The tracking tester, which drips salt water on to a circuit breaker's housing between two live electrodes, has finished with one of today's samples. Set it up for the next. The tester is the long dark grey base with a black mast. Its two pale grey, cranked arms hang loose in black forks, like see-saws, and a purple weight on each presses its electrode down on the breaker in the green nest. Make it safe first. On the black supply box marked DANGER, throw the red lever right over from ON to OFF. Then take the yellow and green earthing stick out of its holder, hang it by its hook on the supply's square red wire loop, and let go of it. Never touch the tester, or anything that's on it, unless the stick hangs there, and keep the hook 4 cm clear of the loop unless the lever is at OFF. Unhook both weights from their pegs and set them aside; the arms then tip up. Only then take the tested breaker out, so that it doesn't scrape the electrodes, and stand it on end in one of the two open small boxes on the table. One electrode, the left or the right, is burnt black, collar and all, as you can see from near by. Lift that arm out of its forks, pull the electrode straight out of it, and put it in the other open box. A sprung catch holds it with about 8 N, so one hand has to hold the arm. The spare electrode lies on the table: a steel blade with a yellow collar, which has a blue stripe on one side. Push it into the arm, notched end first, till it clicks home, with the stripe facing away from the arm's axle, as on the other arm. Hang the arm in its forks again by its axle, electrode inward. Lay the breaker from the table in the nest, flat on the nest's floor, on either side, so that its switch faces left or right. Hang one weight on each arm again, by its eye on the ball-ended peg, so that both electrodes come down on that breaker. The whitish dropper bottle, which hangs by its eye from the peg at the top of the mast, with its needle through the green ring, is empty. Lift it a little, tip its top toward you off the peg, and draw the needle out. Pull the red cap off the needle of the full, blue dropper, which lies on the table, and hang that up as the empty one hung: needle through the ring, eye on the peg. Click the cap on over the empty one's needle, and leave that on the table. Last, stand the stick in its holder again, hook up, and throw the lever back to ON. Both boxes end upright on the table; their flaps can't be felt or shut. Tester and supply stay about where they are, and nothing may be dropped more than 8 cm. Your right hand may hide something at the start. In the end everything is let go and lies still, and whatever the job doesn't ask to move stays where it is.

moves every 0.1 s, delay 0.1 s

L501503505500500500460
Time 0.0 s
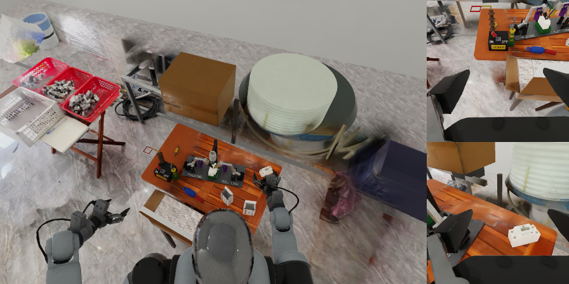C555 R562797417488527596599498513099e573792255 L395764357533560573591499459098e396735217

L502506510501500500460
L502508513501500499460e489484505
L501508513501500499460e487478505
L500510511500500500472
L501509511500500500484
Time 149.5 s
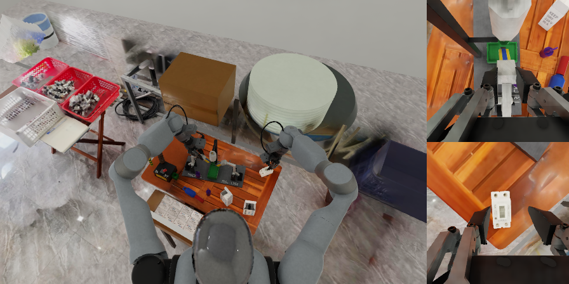C555 R569813430478598504464489593054e611705348 L483792432543589489478499403024e421693360

R508506503498500498500
R508506502498500498500
R507505501497500499500
R507504501498500499500
R507504502499500499500
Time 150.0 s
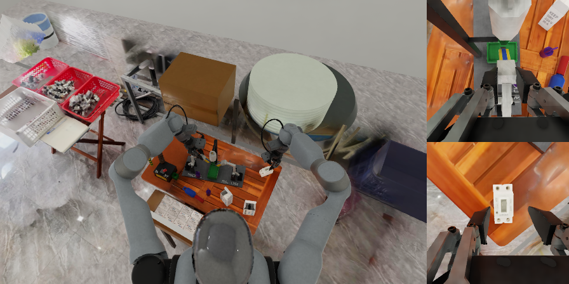C555 R572815431481598499463493593054e607707351 L483792432543589489478499403024e421693360

R506504501498500499500
R506505500498500498500
R506504501498500499500
R506504501498499499500
R507504502
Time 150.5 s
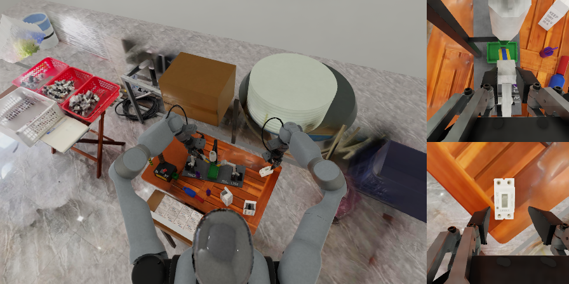C555 R574816432483598496461497592054e604708353 L483792432543589489478499403024e421693360

R506504501498500499500
R507504500
R505504502498500499500
R504503501e492499504
R502502501e496497502
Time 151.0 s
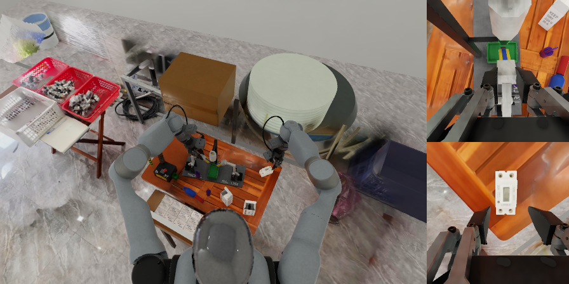C555 R576817432484598493460500592054e601710355 L483792432543589489478499403024e421693360

R505501500
R503500500
R502500500
R502501500
R502501500
R502501500
R502501500
R502501500
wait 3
L500502500501501501490
L500504500
L501503499
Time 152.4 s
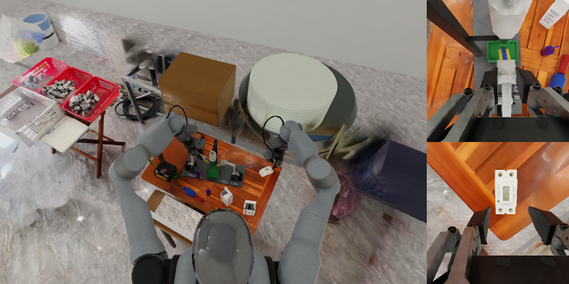C555 R576817433484599493461500592054e600710356 L482793432543590489478499403024e421693360

L502504499500501501490
L502506499
L502507499
L501504500
L501504500
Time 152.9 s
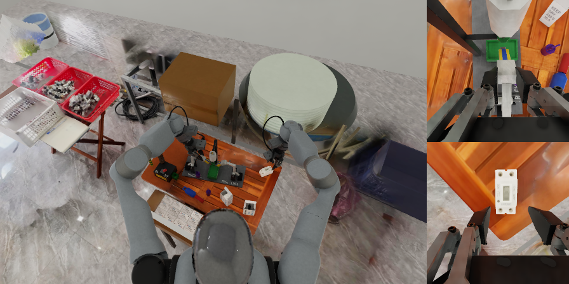C555 R576817433484599493461500592054e600710356 L482795431542590489477499403024e421694360

L501505500
L501506500
L501504500
L501502501
hold
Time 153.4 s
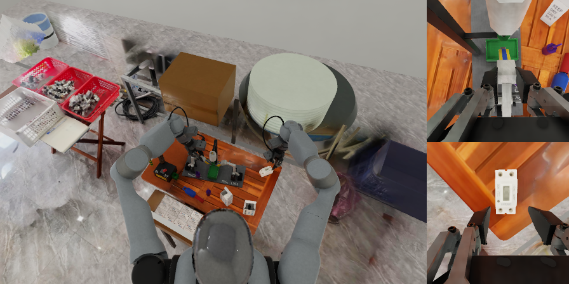C555 R576817433484599493461500592054e600710356 L482796431542590489477499403024e422694361

hold
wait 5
R499509498
R499516497
R499518495
R499514497
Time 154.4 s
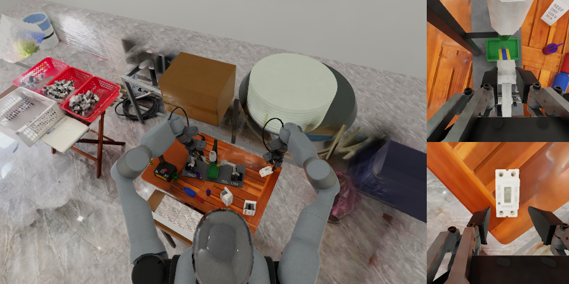C555 R576821432484598493461500592054e599711356 L483796432542590489477499403024e422695361

R499508499
R499507499
R499507499
R498508499
R499508499
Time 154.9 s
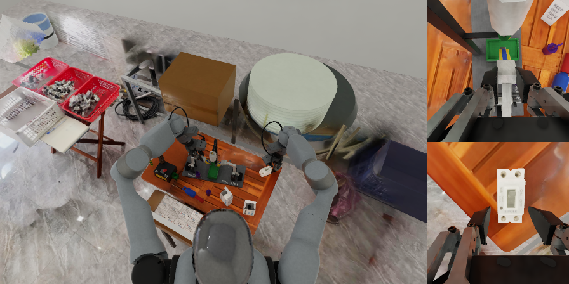C555 R576826431484598493461500592054e599714356 L483796432542590489477499403024e422695361

R499505500
R499503500
R499503500
R499502500
Re495498503
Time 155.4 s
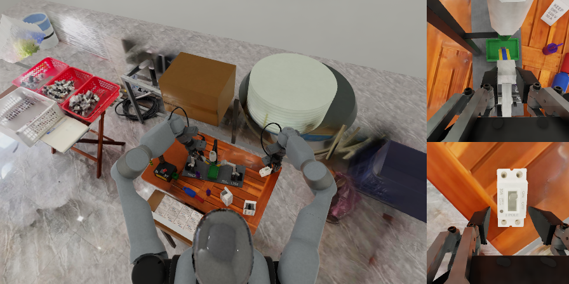C555 R575828431484598493461500592054e598715356 L483796432542590489477499403024e422695361

R499500500500500499460
R501499501500500499460
R499499501500499500460
R499499500500499500470
R499500500499500500470
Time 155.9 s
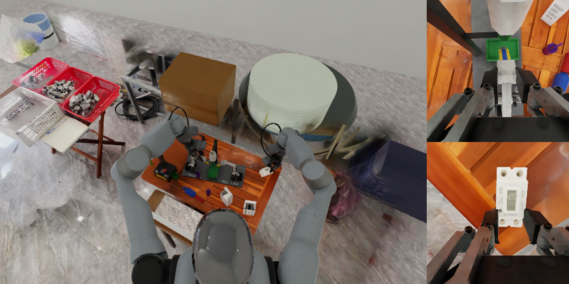C555 R575828431484599493461500592031e597714357 L483796432542590489477499403024e422695361

R499500500499500500470
hold
hold
R498499500
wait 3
R496495498501500501490 L500500500500500500519
R493490496503500502490 L500500500500500500519
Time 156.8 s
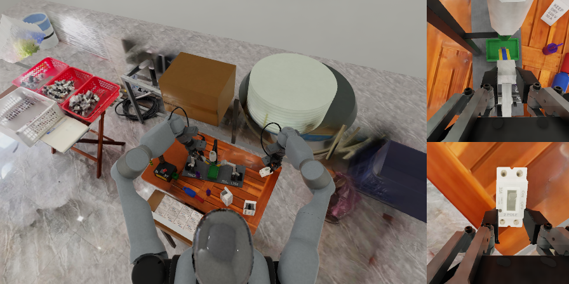C555 R575828431484598492461501592031e597714357 L483796432542590489477499403024e422695361

R493486496503500502490 L500500499499500500516
R492486495503499502490 L500501499499500500505
R492487495503499502490
R493487494502500502490 L499502498
R494489496502500502490 L500502498
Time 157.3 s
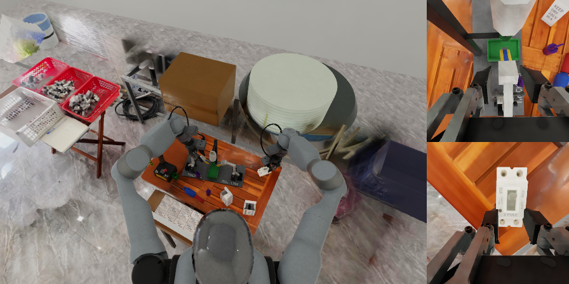C555 R572822429481598497461495592031e604708353 L483796432542590489477499403041e422695361

R491492495504500502490 L500502498
R489494494505500503490 L500502498
R486495491504499504490 L499502498
R487495491504500504490 L499502498
R487494492505500504490 L500502498
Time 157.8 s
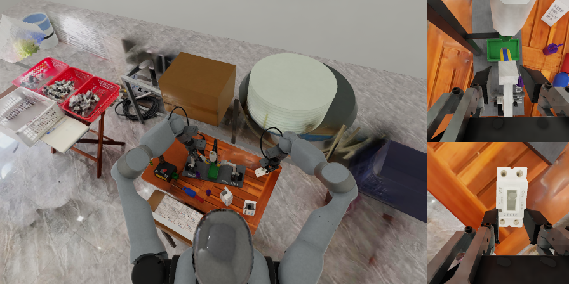C555 R567819426476597504462487592031e611704348 L483796432542590489477499403041e422695361

R487494492505500503490 L500502498
R487494491504500503490 L499502498
R486494492504499504490 L498498499
R487494493505500504490 L496493499
R486494493505500504490e514503486 L495490500
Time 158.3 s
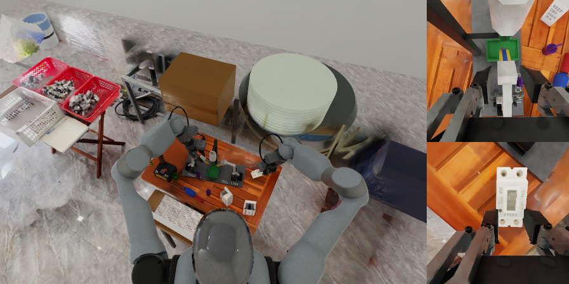C555 R561817422470595512464477590031e618702342 L483795432542590489476499403041e422694361

R486494492505499504490e513504487 L493489501
R485495492505500504490 L494491500500499500500
R486496491505500503490 L494490500
R487495493504500503490 L495492499
R488494494504500504490 L496493497499497499507
